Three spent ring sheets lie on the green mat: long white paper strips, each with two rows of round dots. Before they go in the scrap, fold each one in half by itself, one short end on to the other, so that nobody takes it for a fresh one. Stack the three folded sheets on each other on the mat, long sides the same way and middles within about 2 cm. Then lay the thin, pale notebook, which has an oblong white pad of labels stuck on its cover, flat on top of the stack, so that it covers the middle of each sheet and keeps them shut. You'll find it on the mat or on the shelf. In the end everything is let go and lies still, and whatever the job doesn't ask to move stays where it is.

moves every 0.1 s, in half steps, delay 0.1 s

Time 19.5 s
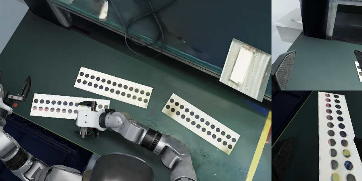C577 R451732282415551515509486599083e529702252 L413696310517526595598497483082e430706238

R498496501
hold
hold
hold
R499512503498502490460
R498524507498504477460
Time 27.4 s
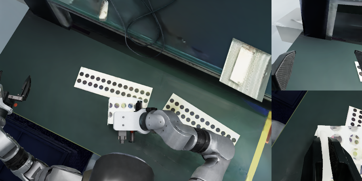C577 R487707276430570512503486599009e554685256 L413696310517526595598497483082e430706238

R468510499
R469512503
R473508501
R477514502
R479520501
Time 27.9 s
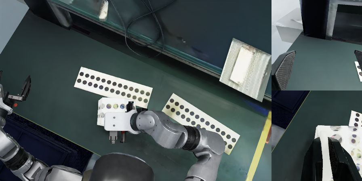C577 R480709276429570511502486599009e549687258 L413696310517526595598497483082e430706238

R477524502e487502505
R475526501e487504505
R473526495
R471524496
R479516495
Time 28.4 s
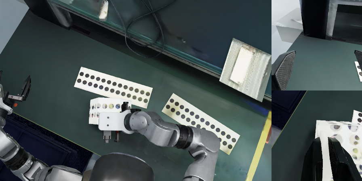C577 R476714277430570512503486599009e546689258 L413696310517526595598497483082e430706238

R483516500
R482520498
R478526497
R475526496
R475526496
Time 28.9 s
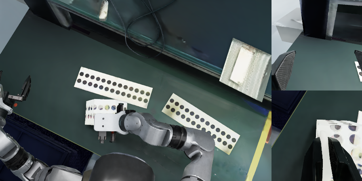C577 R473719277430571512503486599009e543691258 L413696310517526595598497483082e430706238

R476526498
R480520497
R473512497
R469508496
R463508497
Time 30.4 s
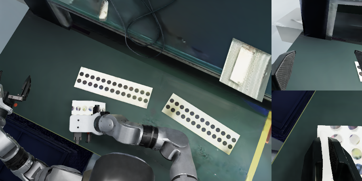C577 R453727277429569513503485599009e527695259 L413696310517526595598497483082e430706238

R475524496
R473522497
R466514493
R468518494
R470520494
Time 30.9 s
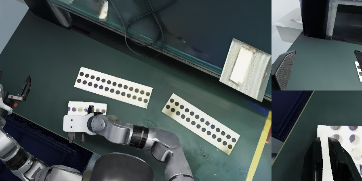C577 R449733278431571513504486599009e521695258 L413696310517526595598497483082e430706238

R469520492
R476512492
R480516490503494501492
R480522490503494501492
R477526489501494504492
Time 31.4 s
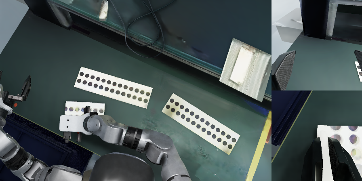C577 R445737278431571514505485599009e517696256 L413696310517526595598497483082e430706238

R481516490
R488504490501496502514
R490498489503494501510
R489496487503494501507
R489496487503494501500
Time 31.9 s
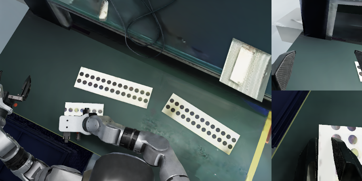C577 R444741278431571514505485599019e515696255 L413696310517526595598497483082e430706238

R489494487
R492494490
R494484494
R497474497
R499478498
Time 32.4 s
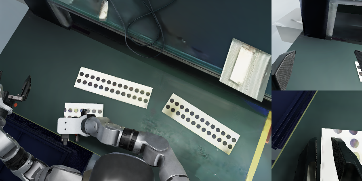C577 R443739277431571513502484599019e515696255 L413696310517526595598497483082e430706238

R506476500499500504517
R511476502498502507517
R516468503499500509511
R512466498497500510500
R515466499497500510500
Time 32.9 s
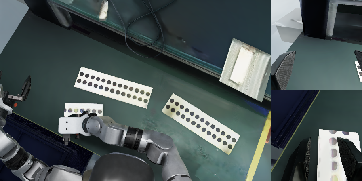C577 R444734277428569513502483599035e518696256 L413696310517526595598497483082e430706238

R510470498498500507500
R513470500498500507500
R513470500499500509500
R516466503499500509500
R513464500498498511500
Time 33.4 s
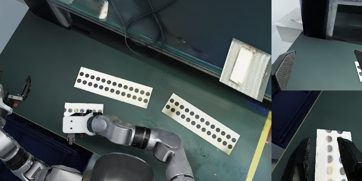C577 R447728277425565512502484599036e523696258 L413696310517526595598497483082e430706238

R515464501497500510500
R511470502499500509500
R506480500
R503490501
R503496503
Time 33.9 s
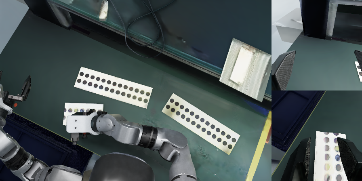C577 R449723276421561511502484599036e527696258 L413696310517526595598497483082e430706238

R504498505
R503498503
R501496504
hold
hold
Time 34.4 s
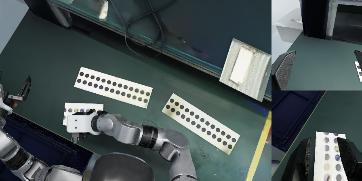C577 R449722277421560511502484599036e527696258 L413696310517526595598497483082e430706238

hold
hold
R504498511499502503500e504504499
R515492537498510511500e514512491
R539486573497518522500e529524479
R571488602503526526500e540532471
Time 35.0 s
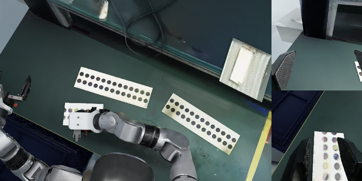C577 R451722280419557512506488599036e529697257 L413696310517526595598497483082e430706238

R602502612507528521500e545536460
R626520597510526511500e546534456
R635538574509522501500e543528455
R623544547509514495500e536522459
R585532523506506494500e522512473
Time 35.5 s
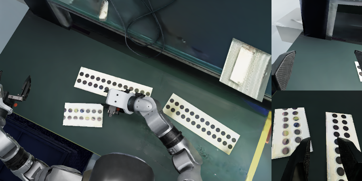C577 R476727299418549530528489595036e538704248 L413696310517526595598497483082e430706238

R541514508505500496500e510506488
R511502502
hold
R497502497
R497500497
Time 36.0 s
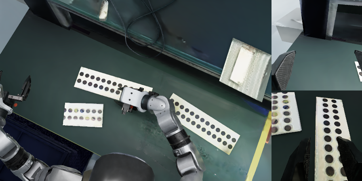C577 R484730301420550532530487595036e541706245 L413696310517526595598497483082e430706238

R497500497
R497502497
R497502497
hold
hold
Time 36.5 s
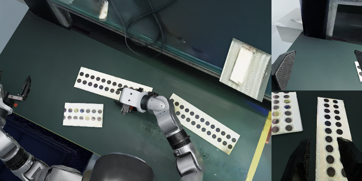C577 R484730301419550531528486595036e541706245 L413696310517526595598497483082e430706238

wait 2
R503512501500502494500
R505524502498504488500
R505530502496504484500
R505532502495504485500
R506534504495504485500
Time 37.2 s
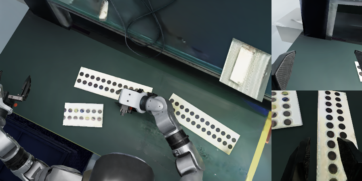C577 R484734300423555532528485595036e540706245 L413696310517526595598497483082e430706238

R506532504495504485500
R505530502498504490500
R503528501
R501528502
R500528500
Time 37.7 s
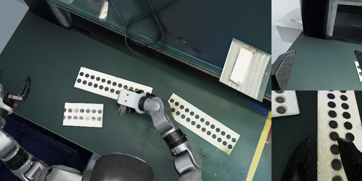C577 R485740301428561532529485594036e539705246 L413696310517526595598497483082e430706238

R502524499
R508522497494502496464
R509522497492502495464
R511518496494504494478
R512518498494504496491
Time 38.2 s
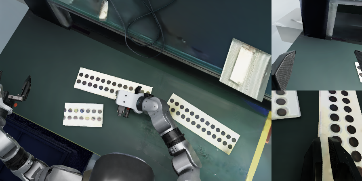C577 R483741301426559531527484595009e538706246 L413696310517526595598497483082e430706238

R512516498496504495491
R512516498496504495491
R512504498494504496491
R510490498494504496491
R509480497
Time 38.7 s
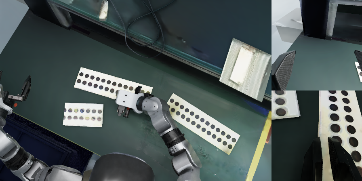C577 R484741301426560532528484595009e538705246 L413696310517526595598497483082e430706238

R506470500
R501460502
R494452502
R491454503506498504491
R491468503506498504491
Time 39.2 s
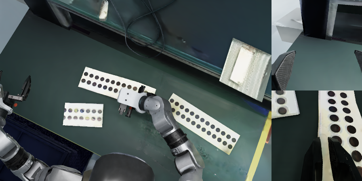C577 R486737301430564532530486594009e540705246 L413696310517526595598497483082e430706238

R493478505504498505492
R493482505503498503492
R493484505503498503492
R493484505504498505492
R492484503506496504492
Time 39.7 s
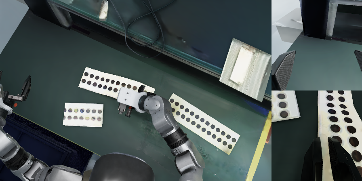C577 R486736301430564532531487594009e540705247 L413696310517526595598497483082e430706238

R492486503504496505492
R496492501
R498496501
hold
hold
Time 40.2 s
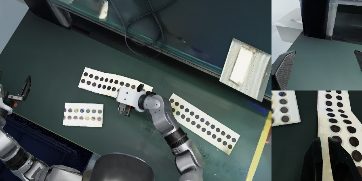C577 R485734301428561532529485595009e540704247 L413696310517526595598497483082e430706238

hold
R501496502e503498501
R503482503503502503492e510494503
R506462506505502507492e519488506
R508440504508500510492e529482509
R501422496507496512492e534474513
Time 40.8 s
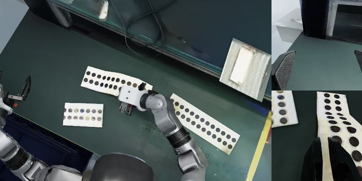C577 R487730302427559534530484594009e543703248 L413696310517526595598497483082e430706238

R501412485507494512492e543466512
R500410470505490513492e546460511
R498414454502486510492e548456508
R497424437498482507492e547454506
R496436425496480501492e544450503
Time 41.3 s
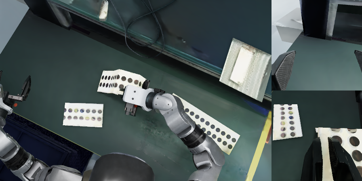C577 R488711298421552532526481595009e552695250 L413696310517526595598497483082e430706238

R502452416494480496492e542450500
R505466415492480490492e537452497
R509480418491482488492e530458495
R510492428493484488492e523464494
R512498445493488488492e519474493
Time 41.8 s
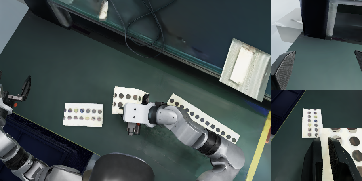C577 R489702281420557518510483598009e561685250 L413696310517526595598497483082e430706238

R509500467495494491492e511482496
R506502487e506492498
R504500501
R504500505
R505500507
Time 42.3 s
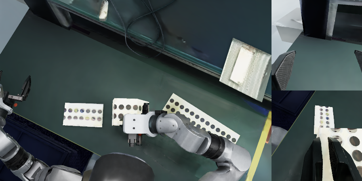C577 R490702274422561512504486599009e563681250 L413696310517526595598497483082e430706238

R505500509
R505500509
R503500509
R503500508
R502500506
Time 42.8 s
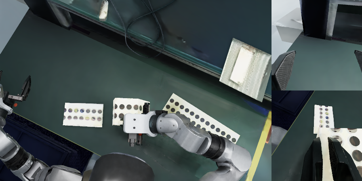C577 R490702275422561513505486599009e563681249 L413696310517526595598497483082e430706238

hold
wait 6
R491508499
R482516498
R473522497500502500492
R475526496
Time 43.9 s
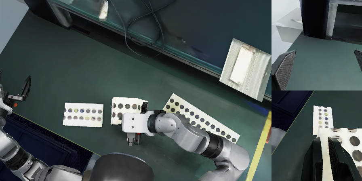C577 R488703275421560514506485599009e562682250 L413696310517526595598497483082e430706238

R484520497
R482516498
R475512501
R468514501
R469514503
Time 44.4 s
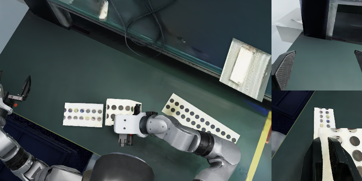C577 R483706275421560514507486599009e558685253 L413696310517526595598497483082e430706238

R475512503
R479518501
R479522501
R477526500
R477528500
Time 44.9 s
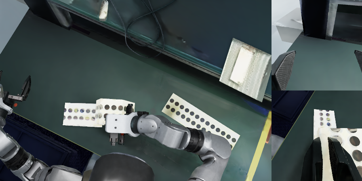C577 R478709275422561514507486599009e553688255 L413696310517526595598497483082e430706238

R477528500
R476528498
R484518497
R484520497
R482522498
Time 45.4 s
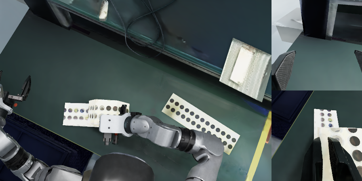C577 R474715276422561515507486599009e549691256 L413696310517526595598497483082e430706238

R478528497
R478528497
R478528497
R478528497
R482522496
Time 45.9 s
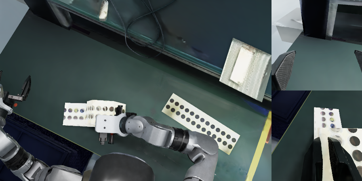C577 R470720276423562515508486599009e546693256 L413696310517526595598497483082e430706238

R477514496
R471510496
R464508494
R465510498
R467512497
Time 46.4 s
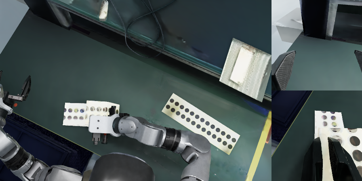C577 R464723277422561515508486599009e541695256 L413696310517526595598497483082e430706238

R470514498
R471518498
R472520499
R474520499
R476520498500502494492
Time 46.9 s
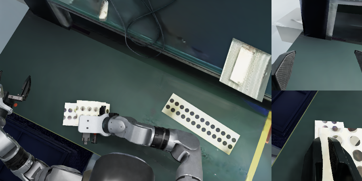C577 R456724277421559515507485599009e535696257 L413696310517526595598497483082e430706238

R476522498
R473522497
R471522498
R471520498
R469516496
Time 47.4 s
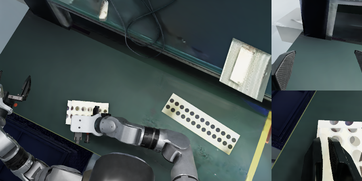C577 R451729278423562516509486599009e528697257 L413696310517526595598497483082e430706238

R468516494
R470518494
R470520494
R469522492
R478516491
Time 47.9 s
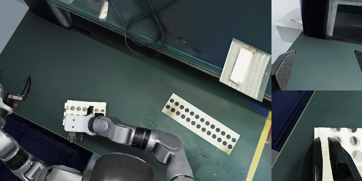C577 R446733279423562517509485598009e523697256 L413696310517526595598497483082e430706238

R482518492
R481522490
R477526489
R483518489
R490508489501494502514
